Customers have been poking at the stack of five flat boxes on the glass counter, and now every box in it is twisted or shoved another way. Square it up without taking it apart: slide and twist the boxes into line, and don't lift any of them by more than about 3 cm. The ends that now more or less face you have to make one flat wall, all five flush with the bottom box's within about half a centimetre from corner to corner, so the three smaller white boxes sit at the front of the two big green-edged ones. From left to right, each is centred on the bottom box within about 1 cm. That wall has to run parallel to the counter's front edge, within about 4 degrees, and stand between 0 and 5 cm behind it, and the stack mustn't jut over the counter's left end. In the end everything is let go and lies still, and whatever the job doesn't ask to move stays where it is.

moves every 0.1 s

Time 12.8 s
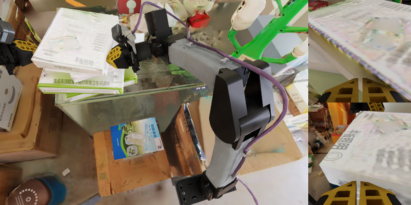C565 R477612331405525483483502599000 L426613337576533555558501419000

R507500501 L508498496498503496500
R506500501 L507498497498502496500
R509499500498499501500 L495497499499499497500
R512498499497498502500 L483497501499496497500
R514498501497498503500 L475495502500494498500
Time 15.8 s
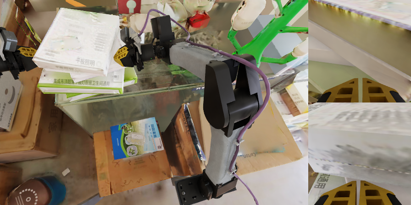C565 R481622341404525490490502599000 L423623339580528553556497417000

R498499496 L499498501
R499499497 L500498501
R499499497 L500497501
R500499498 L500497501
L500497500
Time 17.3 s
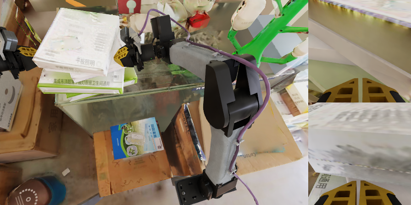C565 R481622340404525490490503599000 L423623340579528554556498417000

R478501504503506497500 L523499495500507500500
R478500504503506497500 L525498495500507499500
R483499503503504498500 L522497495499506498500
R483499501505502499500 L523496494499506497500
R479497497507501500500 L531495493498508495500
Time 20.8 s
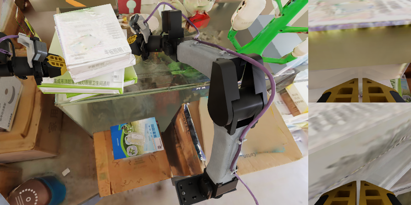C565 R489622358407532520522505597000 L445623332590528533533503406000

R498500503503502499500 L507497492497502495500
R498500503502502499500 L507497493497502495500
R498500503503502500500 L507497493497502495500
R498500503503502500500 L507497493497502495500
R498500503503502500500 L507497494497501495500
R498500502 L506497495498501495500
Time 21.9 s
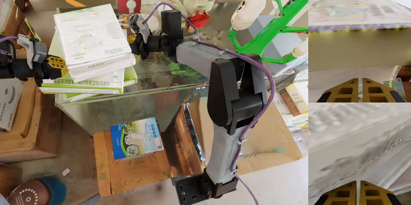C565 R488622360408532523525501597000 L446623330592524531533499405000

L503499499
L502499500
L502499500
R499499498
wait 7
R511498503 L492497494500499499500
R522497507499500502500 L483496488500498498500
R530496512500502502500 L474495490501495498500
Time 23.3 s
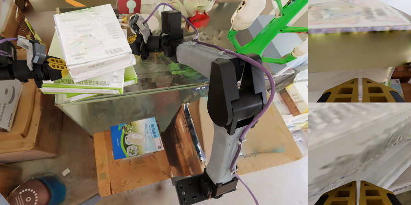C565 R489623359408532522524503597000 L447622328593522530531499405000

R535494517502504502500 L463496495502492499500
R533496518503507501500 L460500508503485504500
R525498514505509501500 L460503517503479508500
R516500508505509500500 L468506520502477509500
R514496508506510500500 L469505527503476511500
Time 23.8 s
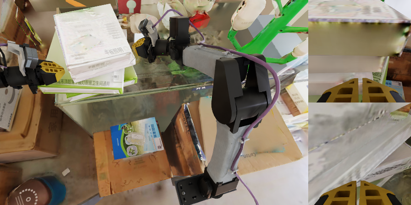C565 R496628361409533526530506595000 L442622326588522541542498409000

R512489511508510500500 L469510529502475510500
R510485510509509501500 L471514529501475509500
R508486510509508501500 L474515525500479508500
R507487509507506501500 L475510522501482507500
R507488510506505501500 L475507519502485506500
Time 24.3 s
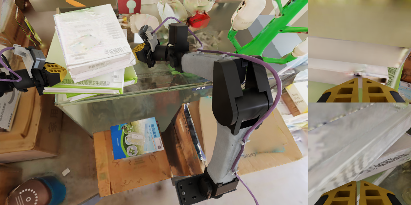C565 R496631359411533530534506594000 L442627329581528552555496417000

R508488510506505500500 L476507515502487506500
R508491509505505500500 L477507514501488506500
R508494508504504500500 L478508512501489506500
R508493509505504500500 L479508512501489505500
R508491510505504500500 L478507511501489505500
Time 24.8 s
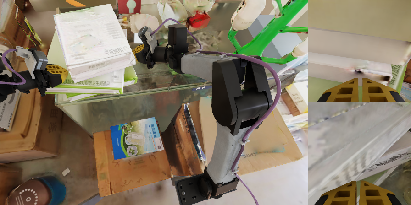C565 R496632358411534530534506594000 L442630329579529554557494418000

R509491510505504500500 L477504512502490506500
R509491510505504500500 L476502513503490506500
R509490511505504500500 L476501513503490506500
R509490511505504500500 L476501513503490506500
R508490510505504500500 L480501511503492505500
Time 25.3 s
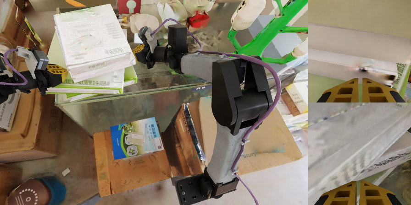C565 R496632359411534531535505594000 L441630330577530556560496420000

R506491507504503500500 L483501509503493504500
R505492505503502500500 L487501506502495503500
R504493504 L493501503501498502500
R504495503 L499502500
R502497502
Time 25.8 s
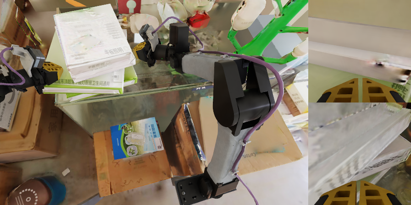C565 R497630360412533534537503593000 L437630332573531561565500424000

hold
hold
hold
R491501496 L507502504499499501500
R484503493500499498500 L514504510498497502500
R481502492 L517503511498498502500
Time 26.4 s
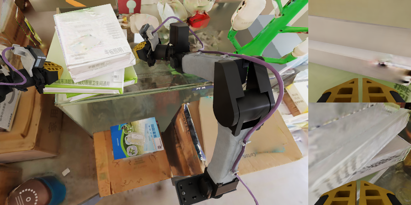C565 R497631361412533535538502593000 L438631333571533562566500425000

R480502490499498499500 L520501510
R480501487499496500500 L519500506499501500500
R480501485498494501500 L516498503500502500500
R473501477497490502500 L522497502501505499500
R465500470497487503500 L529495500502507498500
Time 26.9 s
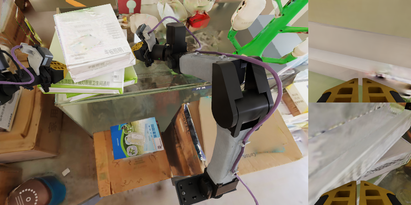C565 R495630360413534535538500593000 L440631334571535562566500425000

R459499462496483504500 L534493499502509497500
R453498454495480505500 L540492498503511497500
R447497446494476506500 L545490497504513496500
R441496438493472507500 L551488495504515495500
R438496430492469508500 L553488494504517495500
R434495423491466509500 L556487493504518494500
R434495411489459511500 L550488489504518493500
R433494399488452513500 L544489485503519492500
R434493395489450513500 L541490482503519491500
R435493393489449514500 L537490479502520490500
R437492395489450514500 L538490478501520489500
R439492397490452513500 L539491477500520488500
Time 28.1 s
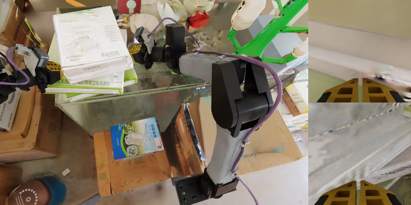C565 R493630355409532526527501596000 L438631333571534562566501425000

R441491400490453513500 L539491477499520487500
R442491400490454513500 L539491476499520487500
R443491400489454514500 L539491476499520487500
R445490402489455514500 L539491476499519486500
R446490403490456514500 L539491476498519486500
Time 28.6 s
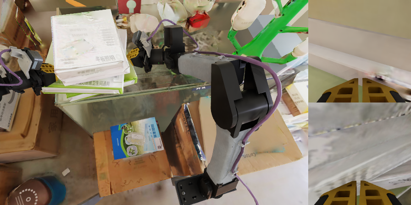C565 R491630350406530515516499599000 L434631331572533562565500424000

R447490404490457513500 L540491476498519485500
R448489405490458513500 L540491476498519485500
R449489407489459513500 L540490476499519485500
R450489407489460513500 L540491475498519485500
R451489408489460513500 L540491475498519485500
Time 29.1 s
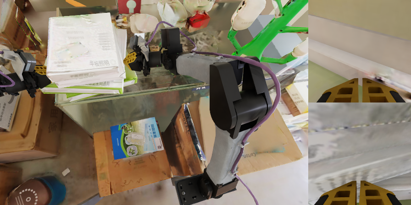C565 R488630344404529505504497600000 L431631329572532562565500424000

R453489410489462513500 L541490475498519484500
R454489412489463512500 L542490475498519483500
R455490413489464512500 L543490475497519483500
R456489414490465512500 L543490475497519483500
R457490416490466511500 L544490475497519482500
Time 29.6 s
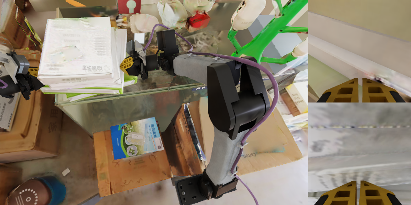C565 R485630337404527494493496600000 L427631327572531563566500425000

R457490417490467511500 L544490474497519481500
R458490420490468511500 L545490475497519481500
R460490423490469510500 L546490475497519481500
R462490427490471510500 L548490477497519482500
R464490432490473509500 L548491478497519482500
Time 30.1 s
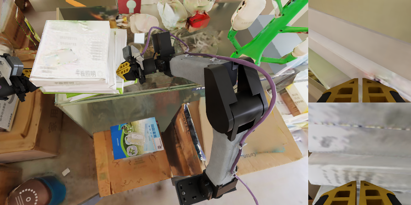C565 R483630331404525486484496599000 L424631326571530564567500426000

R466490439490476509500 L546491480497518483500
R469491443490478508500 L543492482497517485500
R473492452491481507500 L537493485498514487500
R477494459492484506500 L531494489498512489500
R483495465492486506500 L521496491498508491500
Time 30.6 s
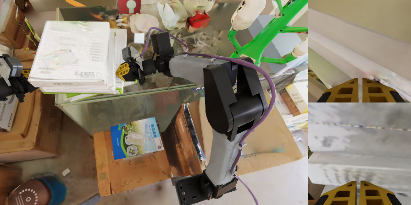C565 R483630330404525484483497599000 L424631325571530564566501425000

R489496470491488505500 L511497494499505494500
R495497472491489505500 L503497495499502495500
R501497474490489506500 L496498497499500496500
R513496476490490508500 L484497498499496496500
R525495482490492510500 L473495500500492497500
R531497488491496509500 L465498498499490498500
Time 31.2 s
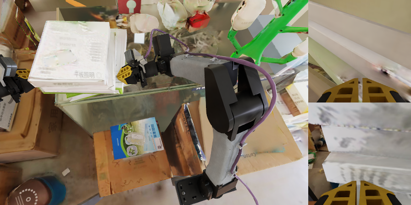C565 R486629327404520478478498597000 L418631325568529567570500429000

R535498494491499507500 L465501496498490499500
R522512509494504499500 L483512494496500499500
R508524521495507492500 L499522492494511497500
R500529527496509489500 L507527495493516497500
R498534532496510487500 L511535493491518496500
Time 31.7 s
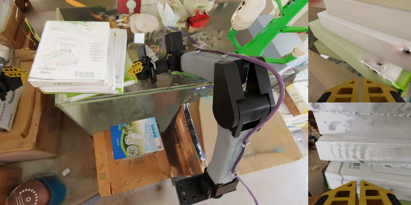C565 R494631334404524488486495599000 L410632326568533566568505427000

R495535524494508489500 L513534494491517496500
R494534517492505490500 L511527501494515498500
R495529508492503493500 L511519500495511497500
R495524503492501496500 L512515495494507495500
R497523498490500497500 L514515492493505494500
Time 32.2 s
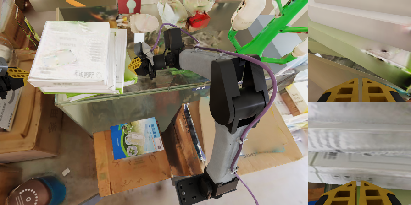C565 R493634341405532496493494600000 L409637328574537557559508419000

R497522497491499498500 L513515493493503493500
R497521496491499498500 L511515496493502493500
R497521496490499498500 L510515496493502493500
R498519495491499498500 L509513497494502494500
R498513494493499499500 L507507497496501495500
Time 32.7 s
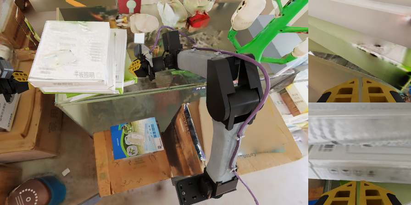C565 R493639341406533494493500600000 L411641327576537553557501418000

R498505495496499500500 L503499499499500497500
R498499497 L501495500
R499499498 L500495500
L500496500
L500497500
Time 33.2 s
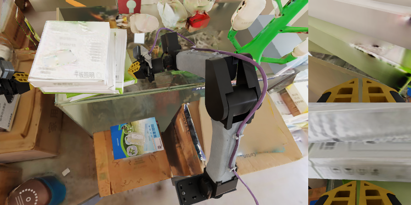C565 R493640340406534493493502600000 L412641327577536553557499418000

L500497500
L500498500
hold
hold
hold
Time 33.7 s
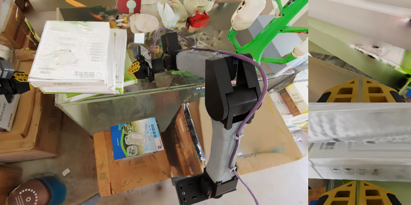C565 R493640340406534493493502600000 L412641326577536553557499418000

hold
L499498500
L499497501
L499497501
L499497501
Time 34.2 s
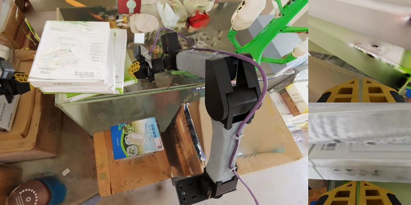C565 R493640340406533492493502600000 L412642326577536553557498418000

L499497501
L499497501
L499497501
R491501503501502498500 L509499500500503502500
R482503504502503496500 L518500500500506503500
R479503503502503495500 L522500499499507502500
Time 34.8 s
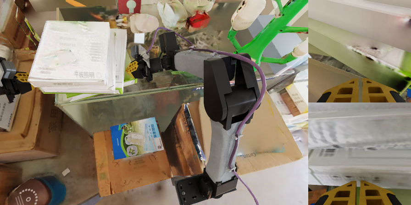C565 R490639340406533492492503600000 L414642327578536551555499417000

R481504503502503495500 L522500498499507502500
R486504502503502496500 L518500497498505500500
R483502498505500497500 L518499497497505499500
R478500494506497498500 L525499496496506498500
R473499491507496499500 L532498496495507497500
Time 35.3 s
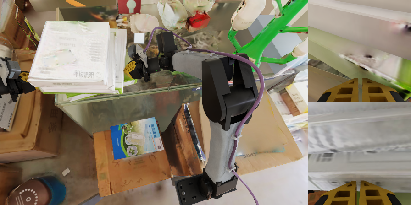C565 R489639340406534492494506600000 L416642327579536550553501415000

R470496489508494500500 L538497495494509495500
R466494487509493501500 L544496494493510493500
R462492485510492502500 L550495492492511491500
R459490482511490503500 L556494491491512489500
R455487481512490504500 L563492490490513487500
R451484480514489505500 L571491488489515485500
R456485488514492504500 L575490486490516485500
R462485495514494504500 L579489485490518485500
R465485497513495504500 L582489484491519485500
R467485498512496503500 L584488483490519485500
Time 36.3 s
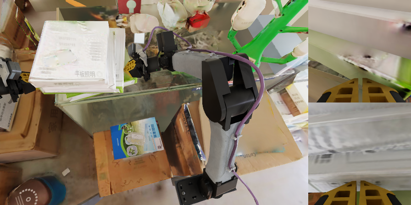C565 R489639341406535495497505600000 L417642326580536549552502414000

R470486499511497503500 L586488482490520485500
R472486499509497503500 L588488482490520485500
R472487498508497503500 L588488482490520485500
R471487495507496503500 L588488482490520485500
R470487493506495504500 L587488482490520485500
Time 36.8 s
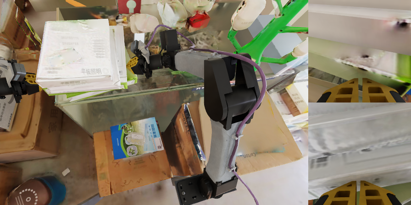C565 R491639346407536502504504600000 L421641325581537545547504412000

R469488491505495504500 L587488481491520486500
R468488489504494504500 L586488481491520486500
R466489486503493504500 L585488481491520486500
R465489483502492504500 L584488482491520486500
R464490481501492504500 L583487482492519487500
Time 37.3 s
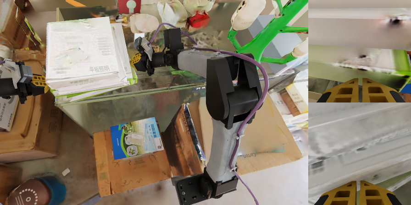C565 R494639351408537509512504599000 L426641323584538539540505409000

R463490479500491504500 L583487483492519487500
R461491477500491504500 L582487483492519487500
R461491475500490505500 L581486483493519486500
R460491473499489505500 L580486484493518486500
R500500500500500500500 L500500500500500500500
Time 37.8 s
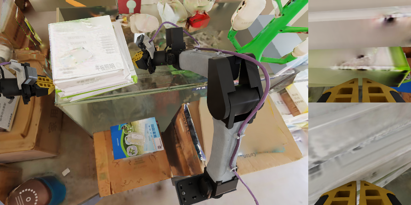C565 R496639354409538514518506598000 L429641322585539535536506407000

R500500500500500500500
R497500498 L503500500
R497500498 L505500500
R492503500504500497500 L509500497494500498500
R487506502508501493500 L513500494488500496500
R482505498507499495500 L516499495489501496500
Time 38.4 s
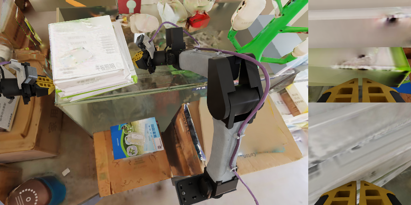C565 R496640354409540515519505598000 L429641322585539535537503407000

R478503493506497496500 L520498495492503496500
R472499486505493499500 L526497495493505496500
R466498479504490501500 L532496496494506495500
R461496473503488502500 L536494496494507494500
R456494468503485503500 L541492495494508492500
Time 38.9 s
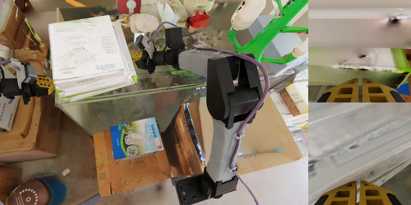C565 R495640355410541516520504598000 L429641322585539535538501407000

R451493462502483505500 L546491495495509491500
R446491456502480506500 L551489495495510490500
R441490449501478507500 L558487493494511488500
R436488443500475508500 L564485492493512486500
R440489446499477508500 L570485489494515486500
R444491449498478508500 L575485486494517487500
R445491450497479508500 L577485484494518487500
R447491451497480508500 L579485483494518487500
R448491451496480508500 L579485484494518488500
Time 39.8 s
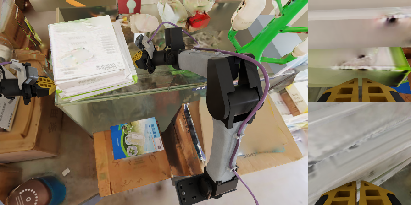C565 R496640355410541517520504598000 L430641321586539534536503407000

R448492451496480508500 L579485484494518488500
R450492452495480508500 L577486485493518488500
R451493453495480507500 L576486485493517488500
R453493456496482507500 L571487486493516488500
R455494459497483506500 L565488488493514489500
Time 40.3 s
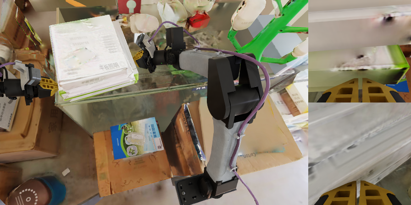C565 R497640356411541519522504597000 L432641320586540531532503405000

R460495467498486505500 L556491490494512491500
R465496474500489503500 L547493491495511493500
R475497485502493502500 L538496491495509495500
R485499495503497500500 L529499491495507497500
R494499501504500499500 L521500490494506498500
R502500507504502498500 L514501488494505499500
R508499508504502499500 L507500486494503498500
R513498509504502500500 L499500485494501498500
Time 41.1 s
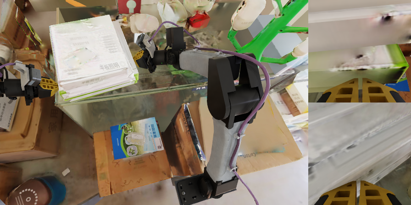C565 R497640356411541519523504597000 L432641320586540530532504405000

R516496510504501501500 L494500486494499497500
R517495509505500502500 L488500490495497498500
R517507502505498502500 L486502504498492497500
R514519494504496502500 L485504518501487495500
R510528488503494502500 L487506525503486495500
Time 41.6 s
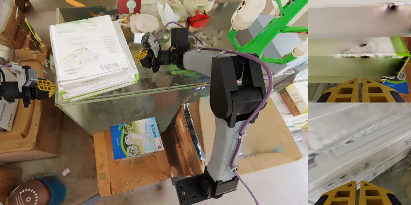C565 R500641356409538517520503598000 L430643320585539536539501408000

R509534484502494502500 L488505530505486496500
R509531485503494502500 L487505531506486497500
R510525486504495503500 L488505531505486497500
R508516490505496502500 L492514526502488498500
R506512492504497501500 L496522521499490499500
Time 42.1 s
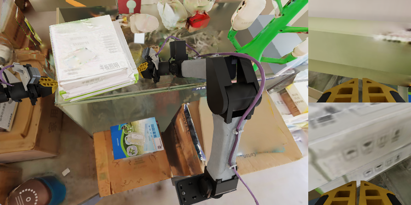C565 R501650349407535510512505599000 L427649328579534550554499416000

R505508496504498500500 L497517515499493500500
R506507498503499500500 L498513511499496501500
R506508499 L498511508499497501500
R506508499 L498512505
R506508500 L499513503
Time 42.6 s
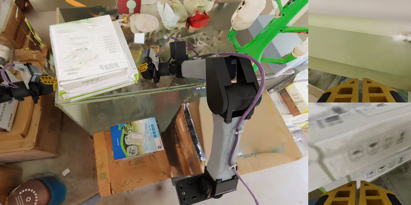C565 R501650348406534508510504599000 L426650331578533554557499418000

R506508500 L499513502
R506508500 L500513501
R505505500 L500513500
R503502501 L500512499
L501511499
